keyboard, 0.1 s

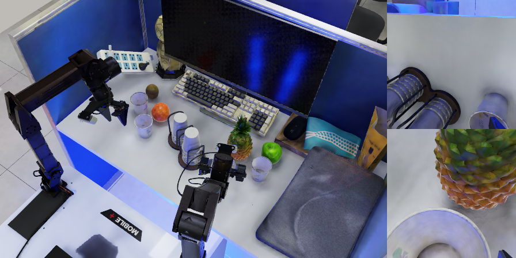R 113 1165 739, 19 59 78, 97 0 -23, 87. L -260 1009 815, 31 91 -26, -73 40 55, 82. Camera 1241, 0 79 61, 100 0 0

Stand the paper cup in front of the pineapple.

R> a1 r3 s2 x1
